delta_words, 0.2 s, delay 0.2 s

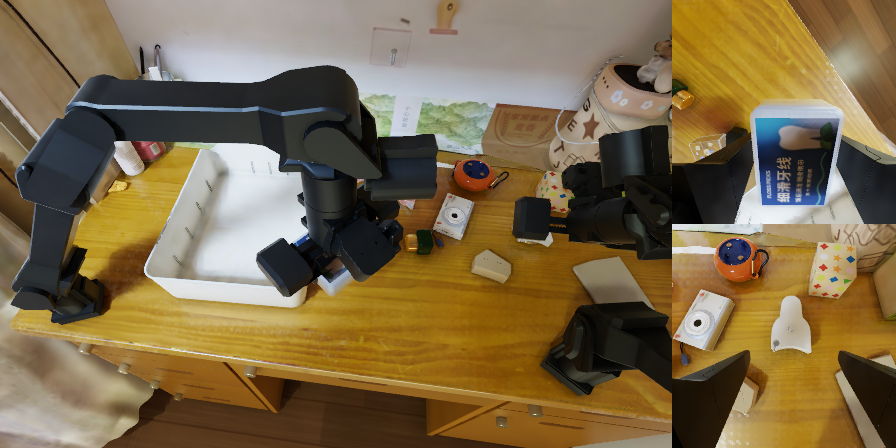R 366 471 340, 8 84 54, 99 0 -14, 82. L -5 423 244, 2 100 -3, -76 -1 -66, 57. Camera 566, 0 81 59, 100 0 0

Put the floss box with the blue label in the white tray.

R right 0 open 1 L left 74 up 9 away 59 tipnear 7 ccw 33 tipleft 1 close 41
